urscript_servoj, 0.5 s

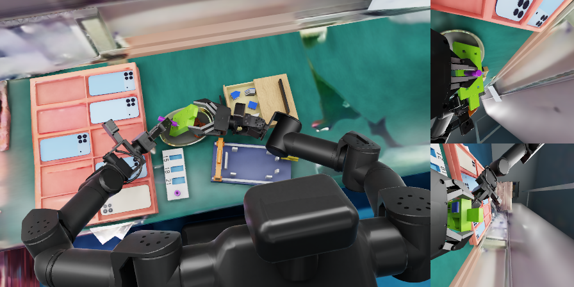R joints -38 -17 80 -63 -44 -30 18, 433 142 162, 32 95 1, 95 -32 0, 76. L joints -27 66 -72 -88 114 -2 -36, 434 233 116, 63 -75 -19, -24 -42 88, 15. Camera 65 122 1175, 25 -4 -97, -14 -99 0
servoj([-0.6678, -0.3000, 1.4008, -1.1047, -0.7611, -0.5312, 0.3078]) # right
rq_move(73) # right
servoj([-0.4744, 1.1435, -1.2492, -1.5406, 1.9877, -0.0278, -0.6227]) # left
rq_move(219) # left

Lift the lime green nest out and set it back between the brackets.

servoj([-0.6864, -0.3402, 1.4023, -1.1882, -0.7618, -0.4929, 0.2790]) # right
rq_move(104) # right
servoj([-0.4860, 1.1885, -1.2323, -1.5867, 2.0097, -0.0161, -0.6079]) # left
rq_move(255) # left
